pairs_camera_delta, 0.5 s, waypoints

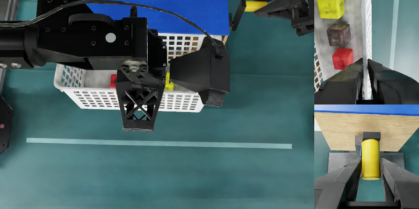R 203 -196 561, -76 14 64, 6 -96 28, 19. L -24 -22 499, 1 22 98, -5 98 -21, 2. Camera 690, -1 -29 -96

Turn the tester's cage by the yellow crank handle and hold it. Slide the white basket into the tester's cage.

R: position x=-1 y=+2 z=+1 rotation rx=-0.5 ry=-0.2 rz=-0.2 grip=-19 | L: position x=+2 y=-9 z=+12 rotation rx=+4.5 ry=+0.4 rz=-0.6 grip=-2
